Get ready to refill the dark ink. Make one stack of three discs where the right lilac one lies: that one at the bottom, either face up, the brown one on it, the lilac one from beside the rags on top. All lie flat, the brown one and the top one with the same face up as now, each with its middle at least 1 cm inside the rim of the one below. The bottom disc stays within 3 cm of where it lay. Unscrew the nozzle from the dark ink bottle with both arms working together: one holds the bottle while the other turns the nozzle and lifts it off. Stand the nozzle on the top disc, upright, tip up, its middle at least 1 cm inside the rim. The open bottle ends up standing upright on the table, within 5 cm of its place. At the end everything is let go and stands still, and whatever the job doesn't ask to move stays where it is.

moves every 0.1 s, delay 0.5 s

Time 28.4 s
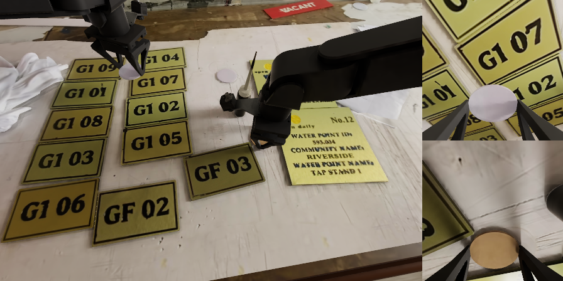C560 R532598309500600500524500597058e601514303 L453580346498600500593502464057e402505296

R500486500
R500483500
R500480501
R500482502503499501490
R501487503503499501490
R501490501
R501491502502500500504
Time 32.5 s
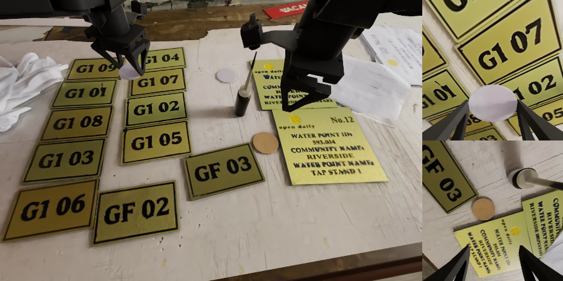C560 R537570310499600503528498596067e608491293 L453580346498600500593502464057e402505296

R499521495e500526506
R497513496
R499506499
R499504499
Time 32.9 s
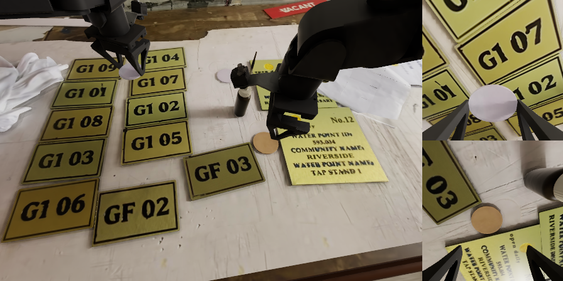C560 R534583307499600502523498597079e604498298 L453580346498600500593502464057e402505296

R500505499
R499505499
R499504499
R500504498
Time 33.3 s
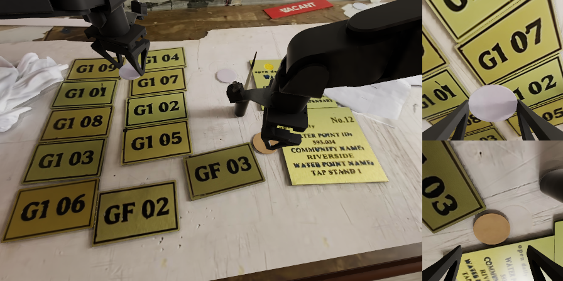C560 R534588306500600500523500597079e604503300 L453580346498600500593502464057e402505296

R500503498
R500502499
hold
hold
hold
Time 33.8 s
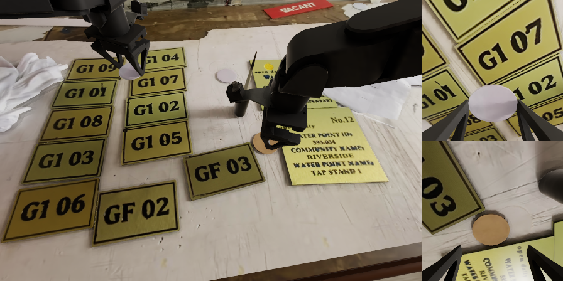C560 R534588306500600500523500597079e604504300 L453580346498600500593502464057e402505296

R499505499
R499509498501499500500
R499515497
R499518495
R500518495e499520503
R501515497e502519501
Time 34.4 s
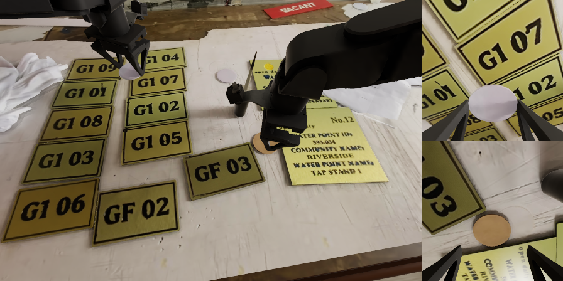C560 R534589306500600500523500597079e603505300 L453580346498600500593502464057e402505296

R499511498
R500506502
R500504501
R501505500
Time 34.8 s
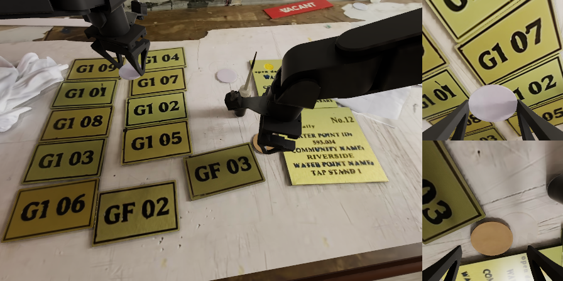C560 R534595305500600502522498598079e603509301 L453580346498600500593502464057e402505296

R501504499
R501503500e502506499
R501503500e502506499
R500504499
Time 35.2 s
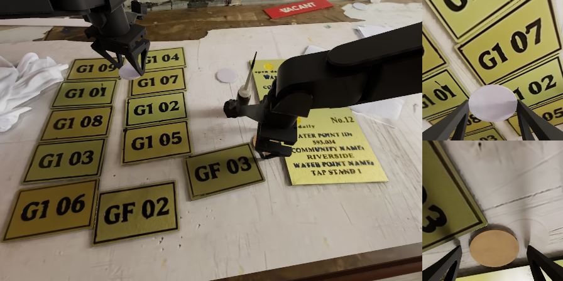C560 R533598305500600501522499598079e603513302 L453580346498600500593502464057e402505296

R501503499
R501503499
R500503499
R500503499
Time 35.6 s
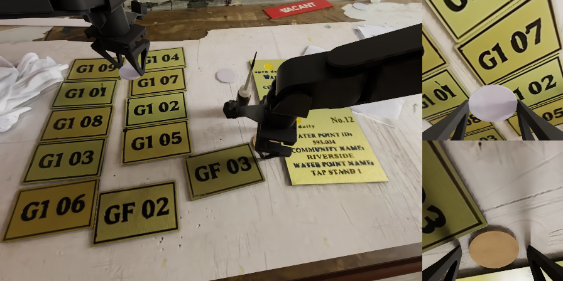C560 R533598305500600501521499598080e603514302 L453580346498600500593502464057e402505296

R500503499
R500503499
R500503499
R500503499
R500503499
R500503499499500500496
R500503499
R501503499498501500472
R501503500499501500474
R502503501500501499486
R501501500500501499493
R501500499499500499493
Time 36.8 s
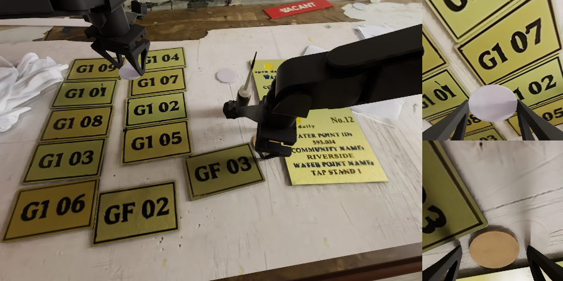C560 R533598305500600501520499598077e603514302 L453580346498600500593502464057e402505296

R501501500499500500493
R502500501
R502499501
R502496500
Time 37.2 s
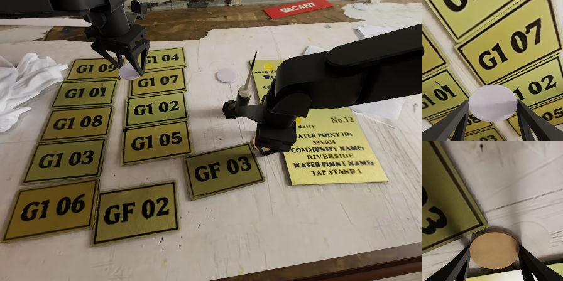C560 R533598305500600500521500598058e603514302 L453580346498600500593502464057e402505296

R502493501
R505489501
R507485501501501500490
R513483500502504500490
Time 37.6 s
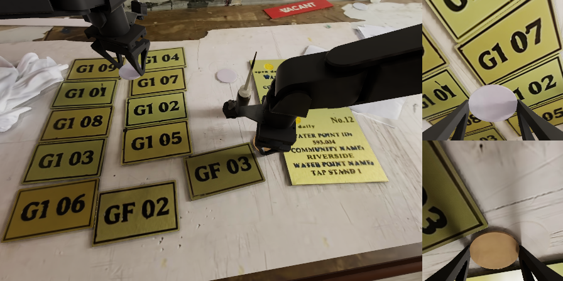C560 R533598305500600500521500598058e603514302 L453580346498600500593502464057e402505296

R517481497502505500490
R523485493502507501490
R526488491502509501490
R529491489501510500490
R530492489501511500490
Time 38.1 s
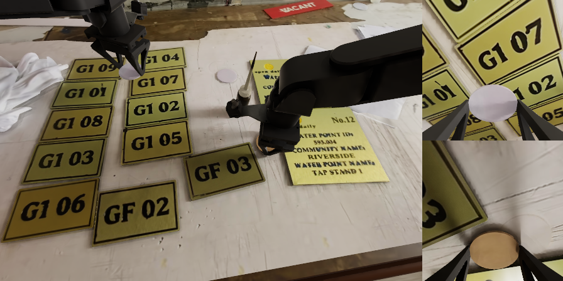C560 R536596304501600499524501597058e607513299 L453580346498600500593502464057e402505296

R526493495500513500490
R521493501500513500490
R512493513501514500490
R506493523502515500490
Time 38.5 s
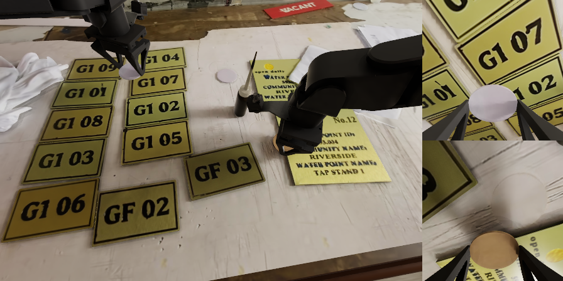C560 R546594302500600500538500592058e616512292 L453580346498600500593502464057e402505296

R500493535503516500490
R497494540502517501490
R493495542502517501490
R493496542501517500490
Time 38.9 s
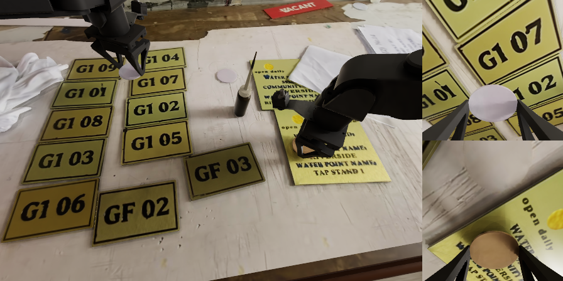C560 R555594301501600498556501583058e622512286 L453580346498600500593502464057e402505296

R493498539500516500490
R493498540501517500490
R494498539501517501490
R493498539500516501490
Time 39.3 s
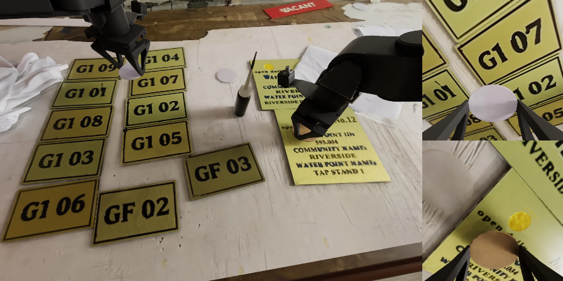C560 R556592315501600500575499566058e620512288 L453580346498600500593502464057e402505296

R490498537500513500490e477498517
R487497536500510500490e475497518
R482495534501504500490
R480494532501500500490
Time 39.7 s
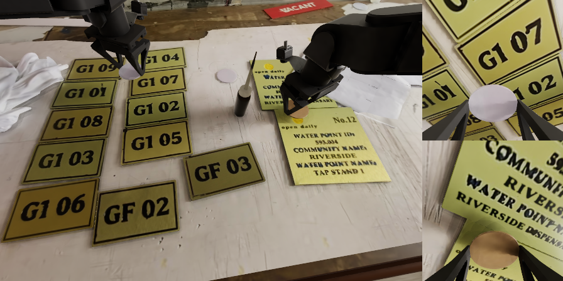C560 R554592330501600501589499545058e613513294 L453580346498600500593502464057e402505296

R474493529501495501490
R469492528501491501490
R470492527501490500490
R471492527502491500490
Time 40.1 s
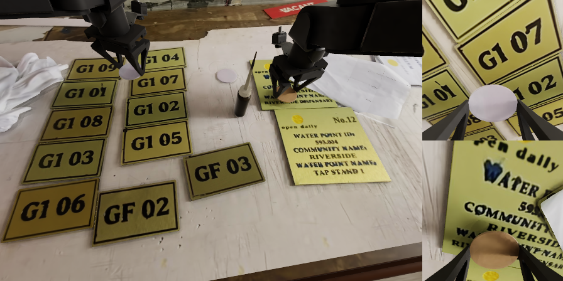C560 R550593343501600500595499532058e605514301 L453580346498600500593502464057e402505296

R477493524502493500490e470490511
R481493520501494500490e473489509
R489492515501496499490
R492488514503498500490
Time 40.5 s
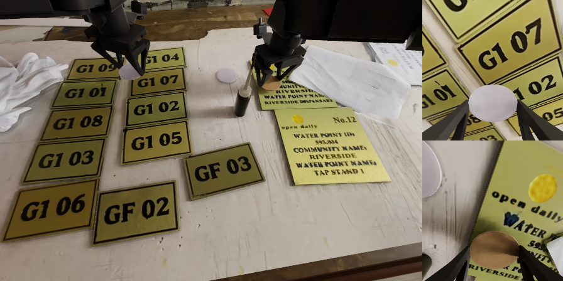C560 R539593352500600499590500543058e594514307 L453580346498600500593502464057e402505296

R497489509
R498489505
R497489504
R497489503
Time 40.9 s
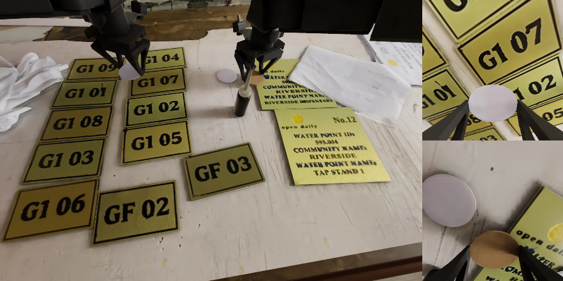C560 R531594358500600499586501551058e584514310 L453580346498600500593502464057e401505296

R497489503
R497489503
R497492502
R498497500
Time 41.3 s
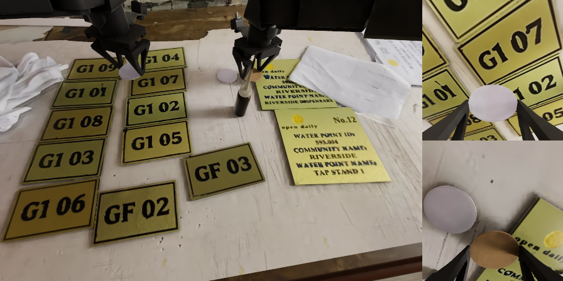C560 R530594359500600499586501551058e583514311 L453580346498600500593502464057e402505296

hold
hold
hold
R496500500
R492500501
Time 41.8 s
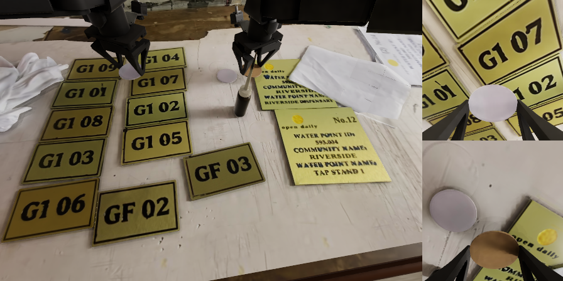C560 R530591361500600501586500552058e582512311 L453580346498600500593502464057e402505296

R482501502499500500490
R475502503499502500490
R472504505
R473507503e471502506
R479509503499503501490e476502504
R487512503500502498504
R495511504500502500490
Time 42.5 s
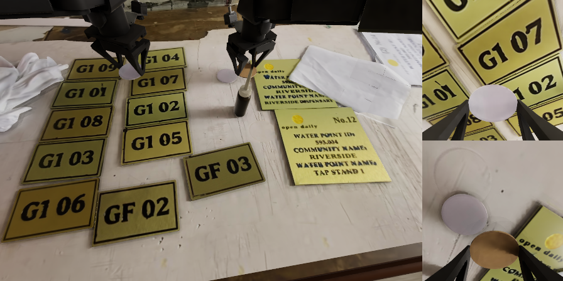C560 R524591361500600501585499552058e577512312 L453580346498600500593502464057e402505296

R499513501499502500493
R503513499499502500493
R501515497498501500493
R501513496
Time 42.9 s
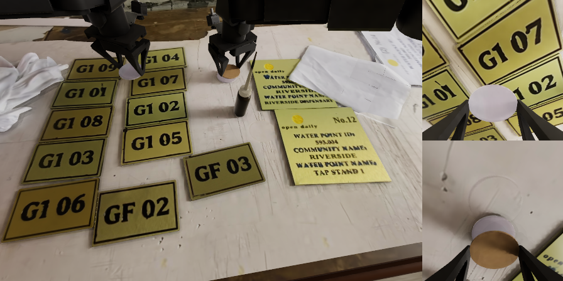C560 R514593362500600500585500552058e568513314 L453580346498600500593502464057e401505296

R502511497
R502509498
R502509497
R501508498
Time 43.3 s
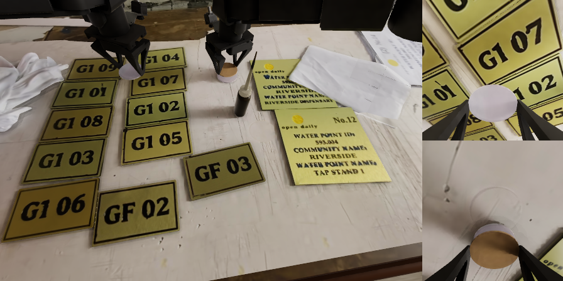C560 R513593363500600502586499551058e566513314 L453580346498600500593502464057e401505296

R501505499
R500502500
hold
hold
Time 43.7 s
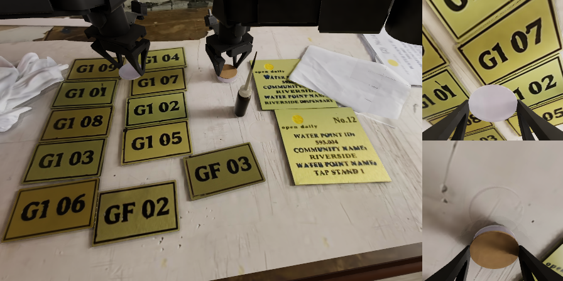C560 R513595363500600501586500551058e566514315 L453580346498600500593502464057e401505296

R500500499500500500516
R500500500500500500516
R499493499500500500512
R500487499 Le504490501
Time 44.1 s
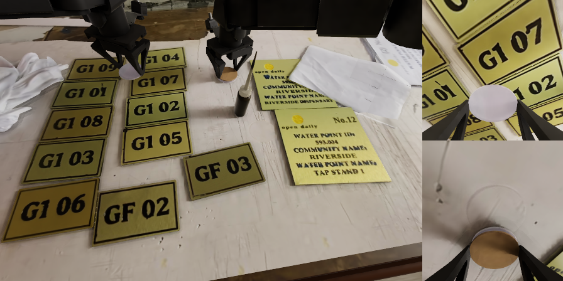C560 R514596363500600500587500550058e566515315 L453580346498600500593502464057e401505296

R500468495501501500500 Le505488501
R500452490 L498497502
R501436482504502502491 L501498501
R504432473505505503491
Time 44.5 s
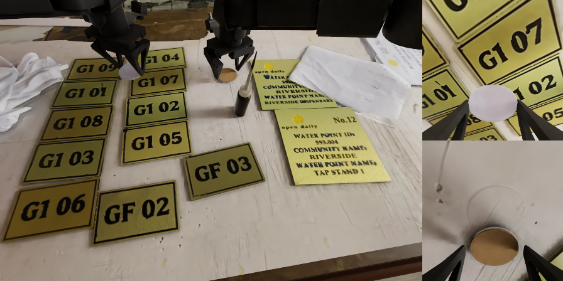C560 R514596363500600500587500550072e566514314 L453580346498600500593502464057e402504296

R503436460503503502487e527449483 L501501500
R501437456503502502493e522450481 L503501501e507490502
R502435459506502500489 L512502503e514491508
R504438457504503502493 L518502507
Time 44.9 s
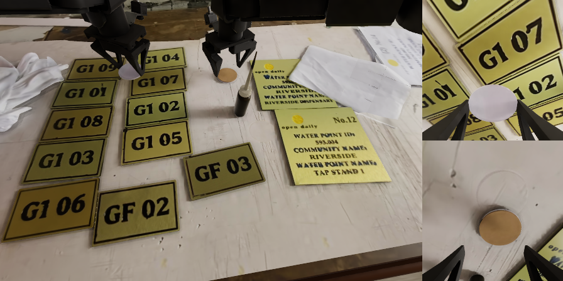C560 R514584358501600500589499545069e570506313 L453580346498600500593502464057e403502296

R507444456504502502490 L531506509
R511449456505503502494 L538510510
R521466456504503501495 L543511510499500498490
R528479457504502501500e538498482 L543515508498500498490
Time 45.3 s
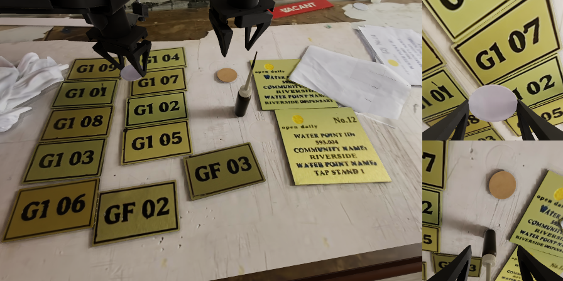C560 R516562342500600502593499536052e578490307 L455580346498600500593502464057e406501298

R527491466503502501500e534507487 L541515509
R518497476503499502500 L542514510
R510503485 L543514510
R503501492 L542515510498498498490
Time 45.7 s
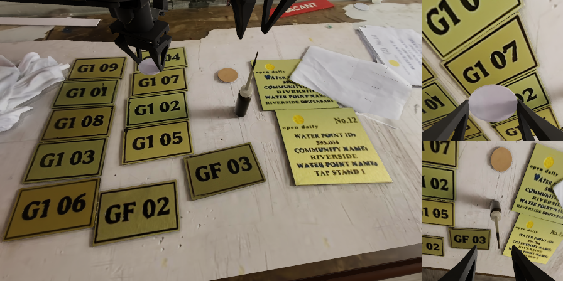C560 R520545325499600505596499529041e587480300 L469581351498600502593503463057e417501304

R501498498 L541514510498498498490
R501498498 L540514510
R501499498 L538514509
R501499498 L535515507
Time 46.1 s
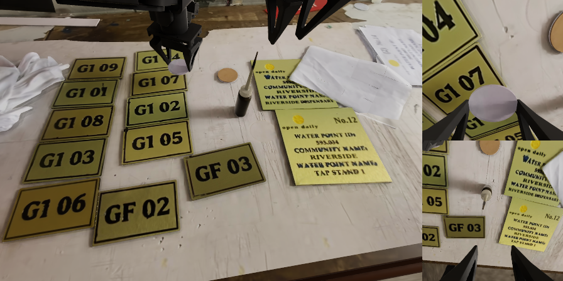C560 R528543316499600509596498526041e596480295 L486584355498600502592503462057e432505310

L527516506
L522516504
L514515503
L510516501
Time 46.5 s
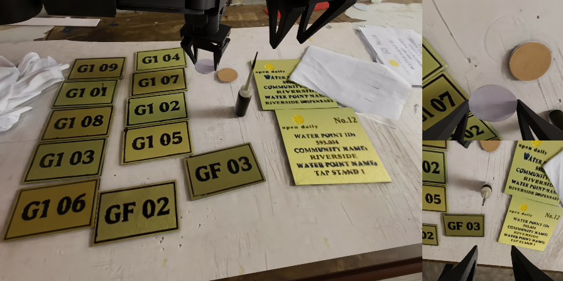C560 R528543316499600509596499527041e597480295 L502587359499600502593502463057e447509314

L504516499
L501516498e505507500
L500514498e504504500
L498511498
